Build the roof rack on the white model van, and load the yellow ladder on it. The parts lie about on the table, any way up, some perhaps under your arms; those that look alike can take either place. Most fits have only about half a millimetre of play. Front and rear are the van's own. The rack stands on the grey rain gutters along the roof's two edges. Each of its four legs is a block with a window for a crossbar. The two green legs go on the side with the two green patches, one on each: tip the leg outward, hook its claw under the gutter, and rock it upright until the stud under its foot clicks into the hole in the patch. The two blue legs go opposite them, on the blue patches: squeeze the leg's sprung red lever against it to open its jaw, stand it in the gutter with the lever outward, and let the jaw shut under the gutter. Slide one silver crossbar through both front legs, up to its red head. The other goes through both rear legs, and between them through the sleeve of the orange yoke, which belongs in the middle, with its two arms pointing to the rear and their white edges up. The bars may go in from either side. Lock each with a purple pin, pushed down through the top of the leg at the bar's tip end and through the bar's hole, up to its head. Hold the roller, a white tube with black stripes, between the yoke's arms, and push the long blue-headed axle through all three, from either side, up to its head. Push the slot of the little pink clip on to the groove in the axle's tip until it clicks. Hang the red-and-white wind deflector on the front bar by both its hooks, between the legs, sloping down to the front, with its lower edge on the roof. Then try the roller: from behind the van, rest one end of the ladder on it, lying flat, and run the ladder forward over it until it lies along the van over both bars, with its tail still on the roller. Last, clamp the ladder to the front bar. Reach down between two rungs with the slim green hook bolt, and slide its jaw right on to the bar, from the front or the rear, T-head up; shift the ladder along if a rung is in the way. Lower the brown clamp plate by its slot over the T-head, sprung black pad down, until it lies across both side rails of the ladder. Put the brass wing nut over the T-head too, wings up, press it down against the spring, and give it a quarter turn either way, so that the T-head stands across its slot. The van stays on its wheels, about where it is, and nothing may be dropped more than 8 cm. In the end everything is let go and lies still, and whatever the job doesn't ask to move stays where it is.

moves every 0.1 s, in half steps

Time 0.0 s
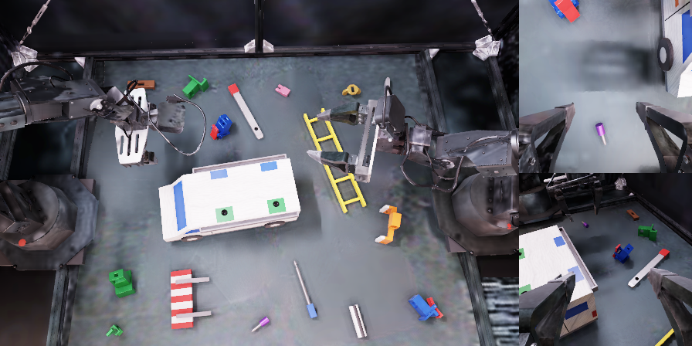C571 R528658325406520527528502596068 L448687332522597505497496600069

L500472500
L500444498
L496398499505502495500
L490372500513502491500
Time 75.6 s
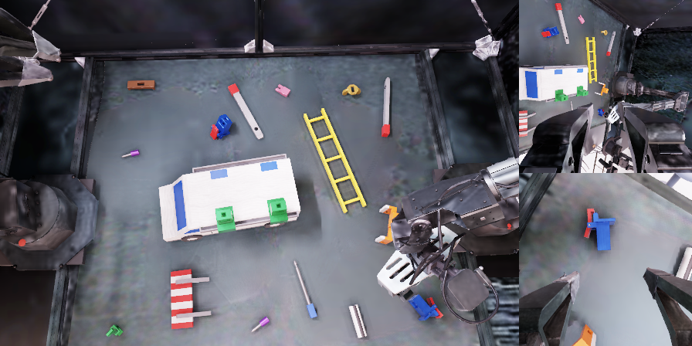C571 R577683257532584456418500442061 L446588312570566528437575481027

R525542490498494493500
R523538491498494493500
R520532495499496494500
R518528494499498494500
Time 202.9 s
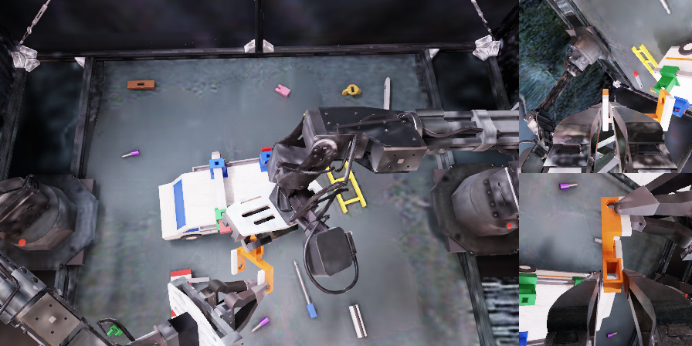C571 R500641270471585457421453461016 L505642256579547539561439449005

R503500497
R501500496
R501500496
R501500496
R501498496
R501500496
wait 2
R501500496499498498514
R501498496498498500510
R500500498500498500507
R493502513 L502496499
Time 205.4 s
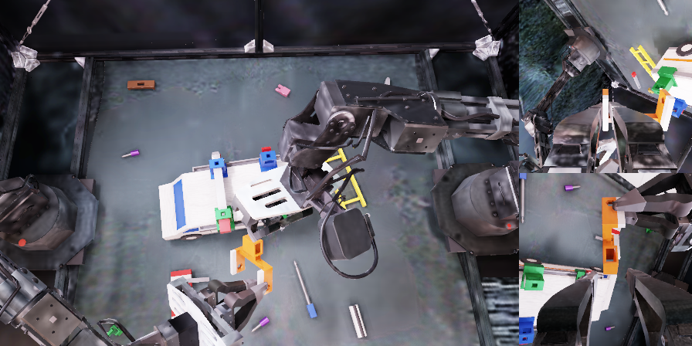C571 R504632273471585456421453460030 L505642256578548539562439450005

R498442500495506503525
R498414491483514510514
R498402485474522514500
R497396487469526517500
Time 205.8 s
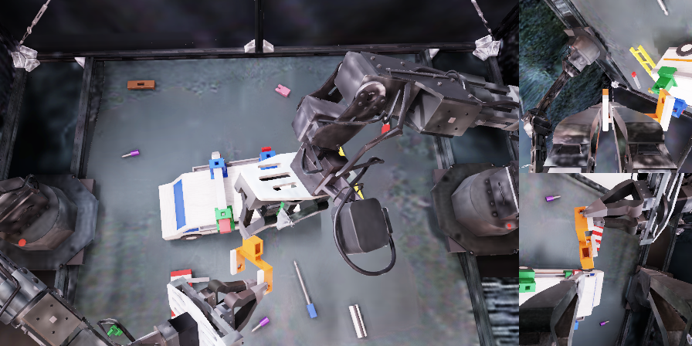C571 R503617271462578451421445473049 L505642256578548539562439450005

R497398489467526519500
R494406490463526516500
R495410495463526516500
R497414497462524513500
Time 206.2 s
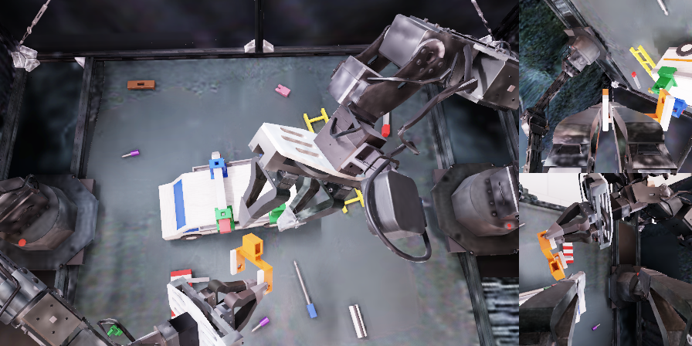C571 R503602270448564444425435495049 L505642256578548539562439450005

R498416500460524511500
R498422501459522508500
R499424504459522506500
R500426508459522506500
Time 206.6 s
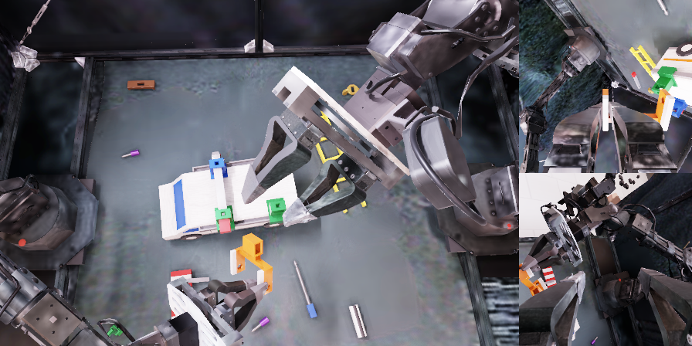C571 R504583270434543438432431525049 L505642256578548539562439450005

R501428513457520506500
R502428517457520506500
R501434521456520504500
R501436523454518501500
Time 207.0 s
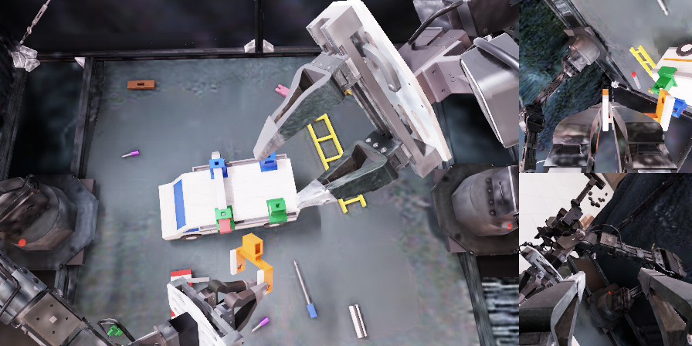C571 R506567272425523438440437550049 L505642256578548539562439450005

R500440525454516501500
R501442529454516501500
R504442532454516501500
R503446538454514501500
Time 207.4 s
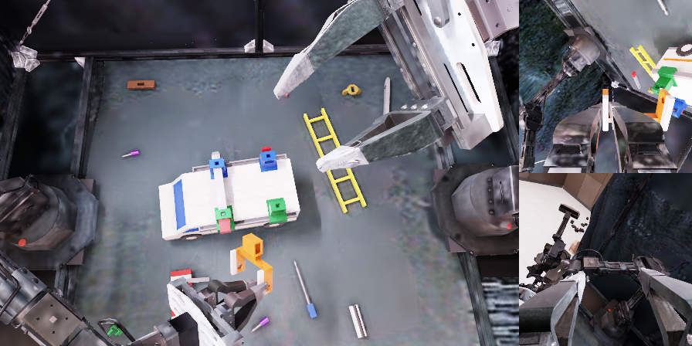C571 R509553277419503442448452570049 L505642256578548539562439450005

R502450542455514499500
R501454546453514499500
R502456544453512499500
R503462548453512499500
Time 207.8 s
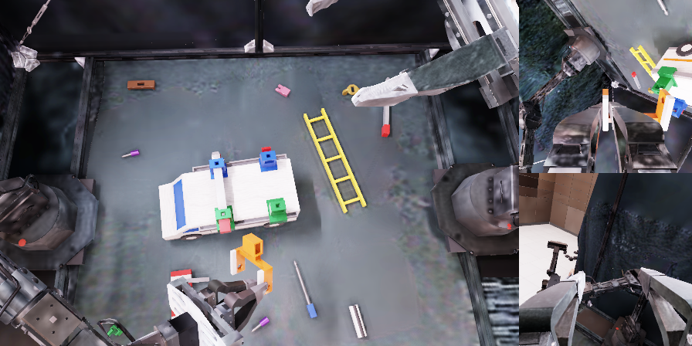C571 R512542282415488448453469583049 L505642256578548539562439450005

R501464554453512499500
R501468556453510499500
R500472560453510499500
R501476562453510499500
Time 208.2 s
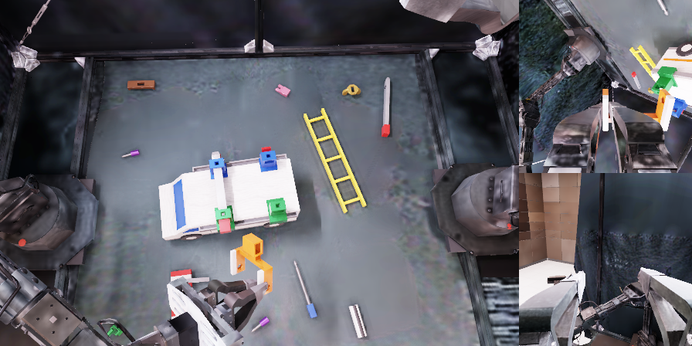C571 R517531292413471460459496591049 L505642256578548539562439450005

R503478565452510501500
R500484568452508501500
R499488572453508499500
R498496574451508498500
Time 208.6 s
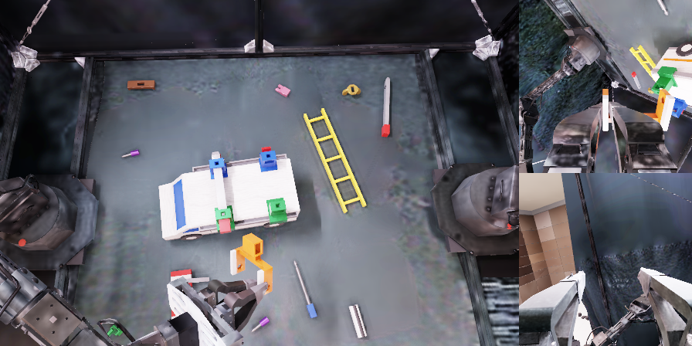C571 R522524301413458474463521590049 L505642256578548539562439450005

R500500576453508499500
R502502577452506501500
R501506581452506501500
R500512582452508501500
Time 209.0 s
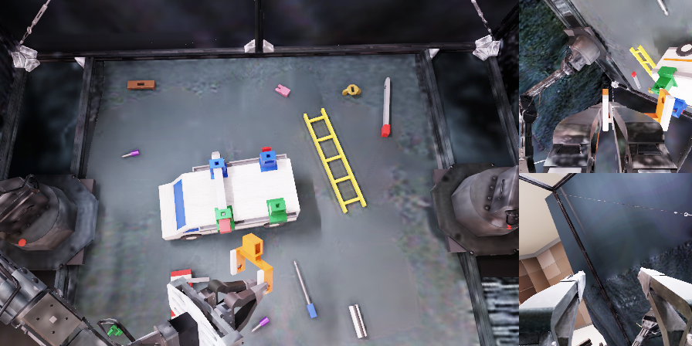C571 R526519311414450487463541583049 L505642256578548539562439450005

R500514582452508501500
R500520584452508501500
R500524584452506501500
R498530582457506500500
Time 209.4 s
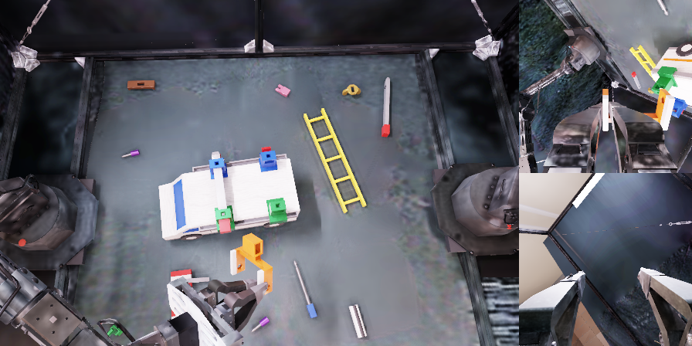C571 R531518324417445507463564567049 L505642256578548539562439450005

R496532575463506499500
R491534564469506499500
R483534543481504495500
R482534539484504496500
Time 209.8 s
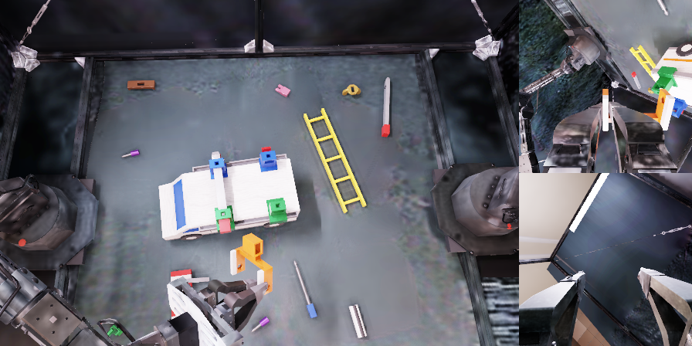C571 R534518331419444517461573556049 L505642256578548539562439450005

R480536538484504496500
R482534541485504494500
R480536538487504493500
R481534536489504493500
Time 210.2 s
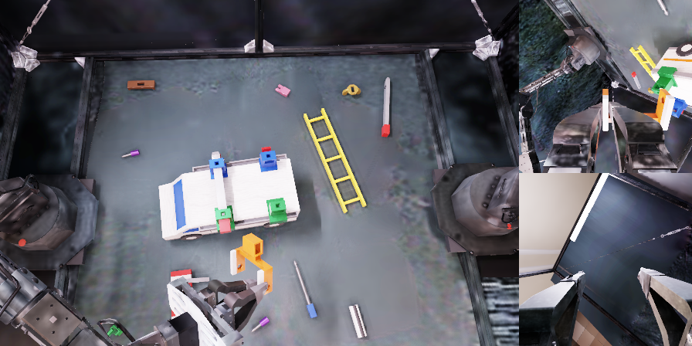C571 R536519335420444522460577550049 L505642256578548539562439450005

R481532535489504495500
R479534536487504495500
R479534534489504495500
R477532527494502492500
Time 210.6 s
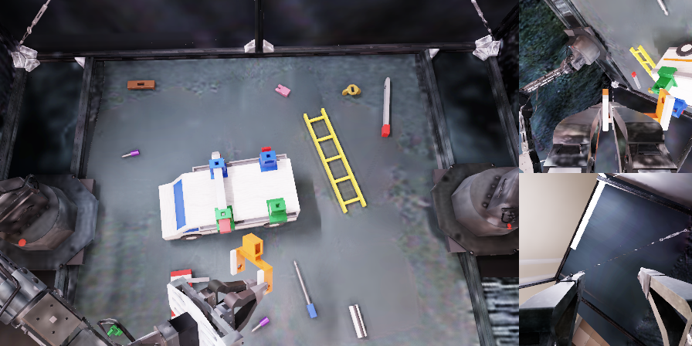C571 R537519337421444525459579546049 L505642256578548539562439450005

R474532522498502491500
R474530520498504491500
R473530516500502492500
R473530516500502492500
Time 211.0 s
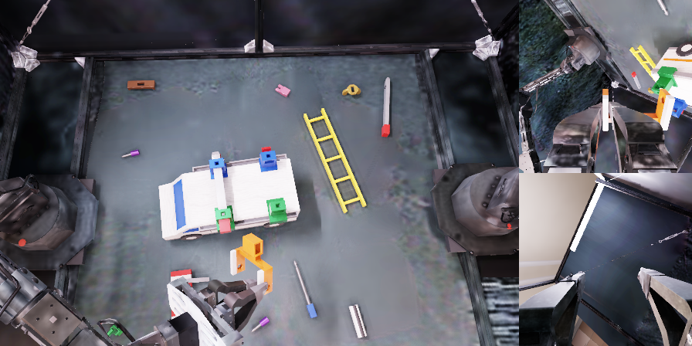C571 R537520338421444526459579546049 L505642256578548539562439450005

R471530516500502492500
R476524515499502494500
R483516510
R491508504
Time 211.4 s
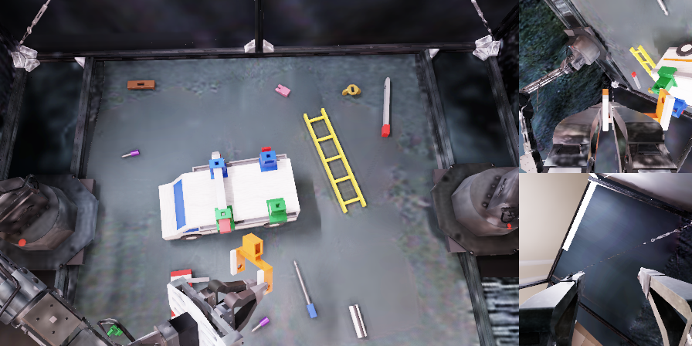C571 R534523340420447527462580546049 L505642256578548539562439450005

R498504501
hold
hold
hold
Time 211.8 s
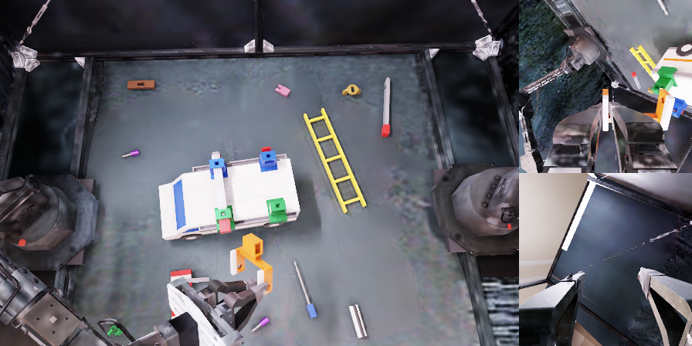C571 R534523340420447527462580546049 L505642256578548539562439450005

hold
R511508523484502504500
R522516546467504508500
R532524563458506512500
R537528569456508512500
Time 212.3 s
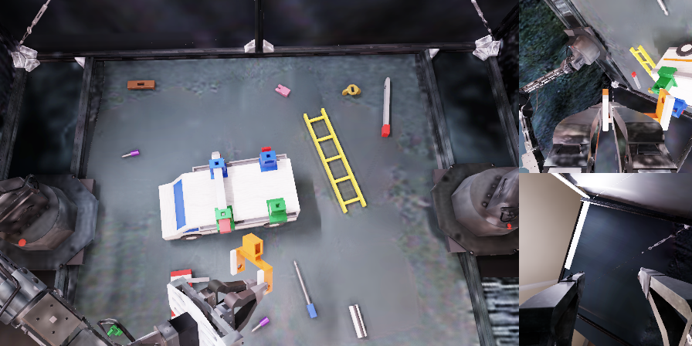C571 R536527348423450538459586531049 L505642256578548539562439450005

R539534569455508514500
R537538567457508514500
R538542565457508514500
R536544562457508516500
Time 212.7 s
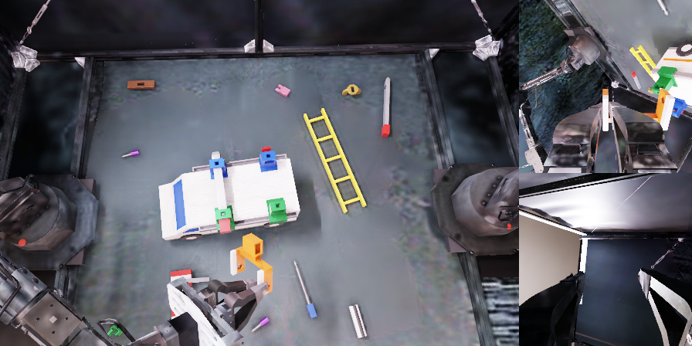C571 R542534360428456555453588508049 L505642256578548539562439450005

R536550562457508516500
R537552559457508516500
R528534538473506510500
R527534533473506510500
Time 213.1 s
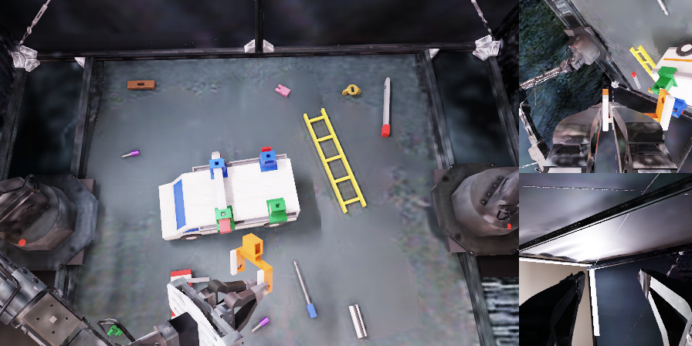C571 R546542368434464566447584492049 L505642256578548539562439450005

R528544538466506512500
R523536530475506510500
R525542533473506510500
R528552536468508513500
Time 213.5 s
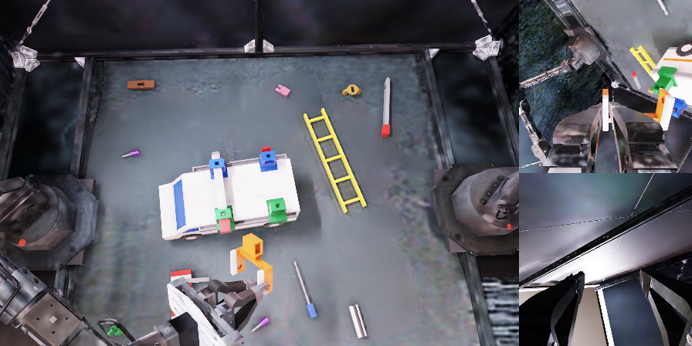C571 R550549374437472573441578479049 L505642256578548539562439450005

R524540529475506510500
R524544529475508510500
R528552529470508513500
R524544527477508511500
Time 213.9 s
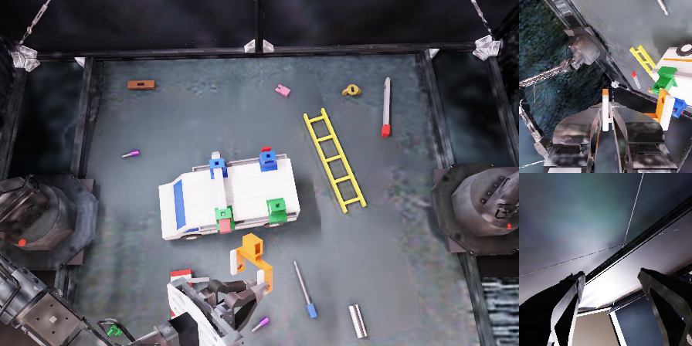C571 R554560380443484580434568467049 L505642256578548539562439450005

R525546525475508510500
R525558525470510511500
R523548522475508510500
R524552520474510512500
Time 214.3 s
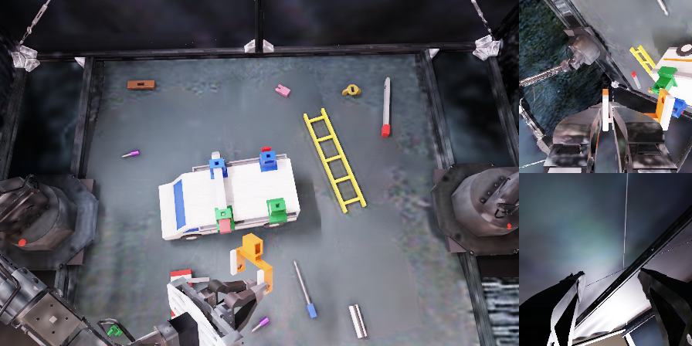C571 R557570384447495585429558460049 L505642256578548539562439450005

R525562523472512514500
R520552517477510511500
R523556516475510508500
R527564517470512511500
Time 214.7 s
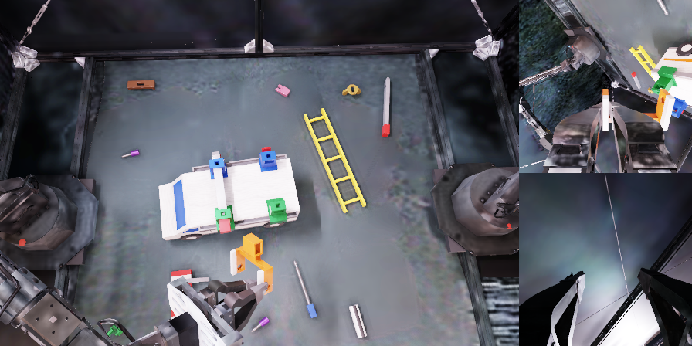C571 R560581387452506588424546455049 L505642256578548539562439450005

R523554514474510512500
R522558512474510512500
R524566510472512512500
R520560509475512510500
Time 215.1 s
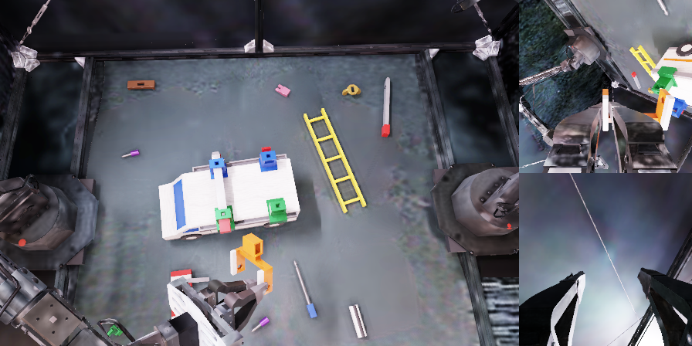C571 R563593389457519588418533453049 L505642256578548539562439450005

R521564507473512510500
R523570506471514509500
R521564505473512510500
R520568503473514510500
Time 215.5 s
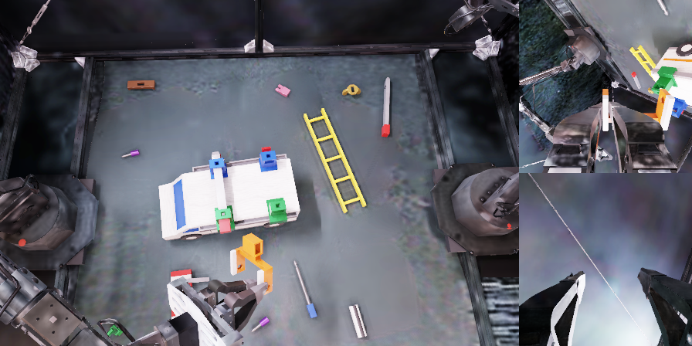C571 R566605389461531587414521454049 L505642256578548539562439450005

R522574501471516509500
R519568498475514508500
R517570496473514508500
R520576495471516507500
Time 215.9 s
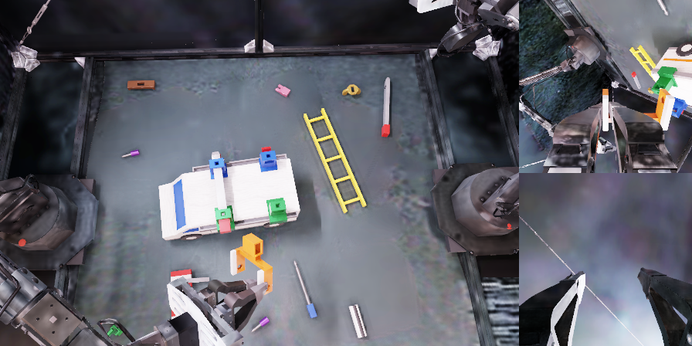C571 R569617388467544583410510459049 L505642256578548539562439450005

R520570495474514506500
R519570490474514506500
R521576489471518507500
R517570488474518506500
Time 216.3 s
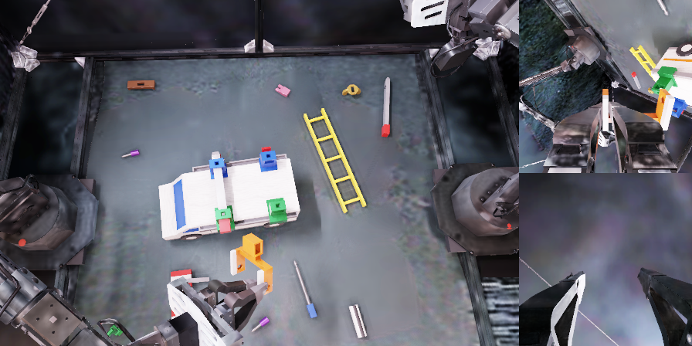C571 R572628387471555578407502464049 L505642256578548539562439450005

R518572484472518505500
R517578480470516505500
R515570481472516503500
R518570478472518503500
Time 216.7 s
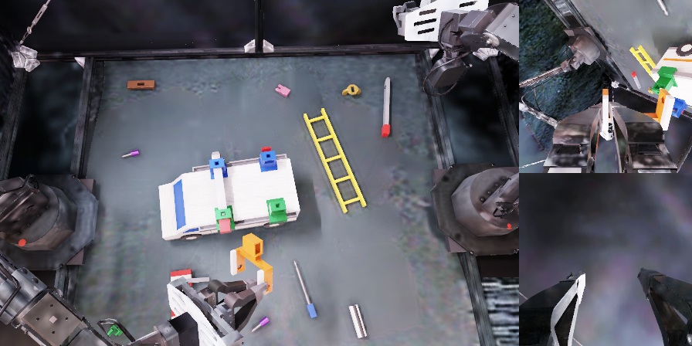C571 R575643383477568569403494475049 L505642256578548539562439450005

R519574474473518502500
R517570473475518502500
R517570471473518500500
R516574467471518499500
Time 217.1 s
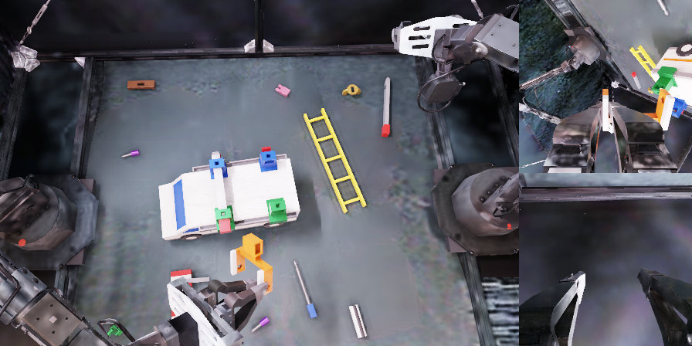C571 R578655378484579559401491486049 L505642256578548539562439450005

R514566466473518500500
R515568463474518498500
R514570458472518497500
R514566460474516498500
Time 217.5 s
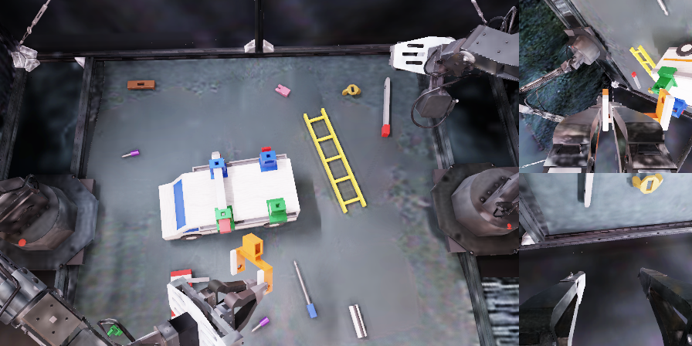C571 R581666373490587549401491496049 L505642256578548539562439450005

R515564456472516495500
R515566454473518493500
R513564454473516491500
R511558466479512493500
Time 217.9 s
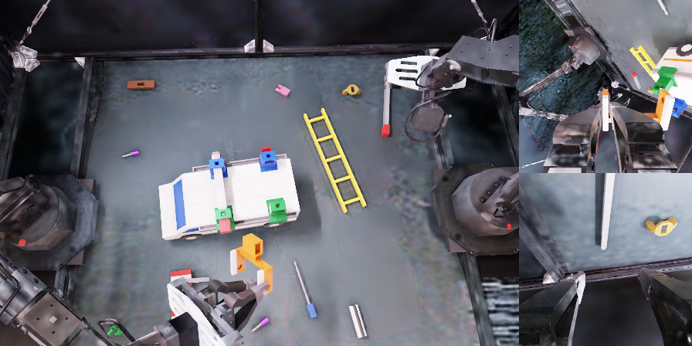C571 R583677366497594535400495506049 L505642256578548539562439450005

R508550477487510495500
R506542485490508498500
R501534486494504499500
R502528490494504499500
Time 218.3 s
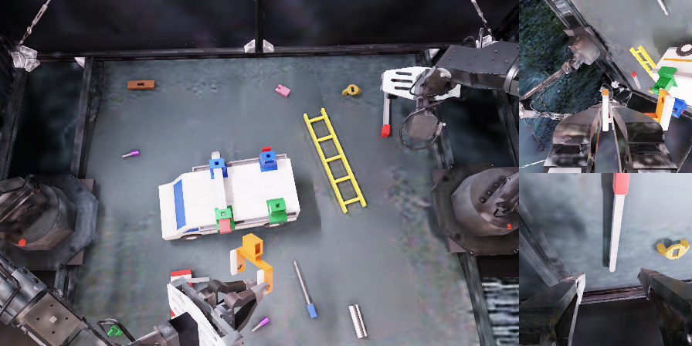C571 R585685362501596528401498510049 L505642256578548539562439450005

R502524490496504499500
R502520492496504499500
R502518492
R504520493496504499500
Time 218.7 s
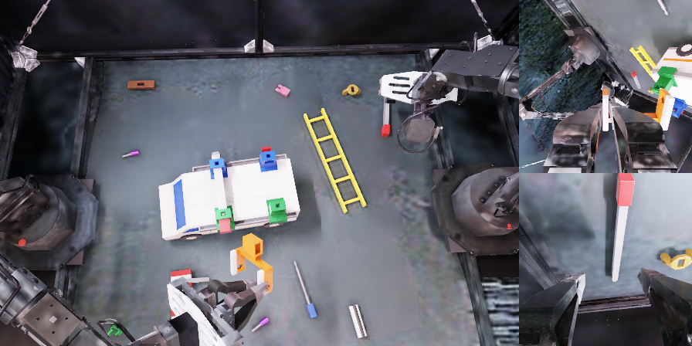C571 R585689361502597526401500511049 L505642256578548539562439450005

R504520493496506499500
R501512494
R501506496
R501502496
